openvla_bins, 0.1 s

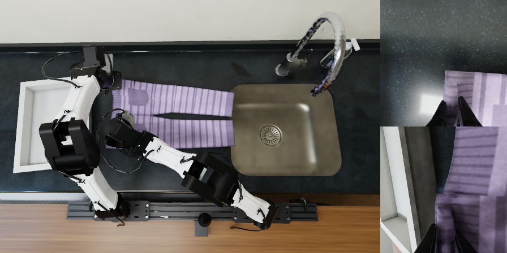R -297 39 866, -74 -5 67, 65 22 73, 11. L -307 -177 920, -6 -13 99, 100 0 6, 11. Camera 915, -3 -24 -97

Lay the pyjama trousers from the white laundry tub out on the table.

126 129 130 128 129 128 0 126 128 130 127 128 128 0
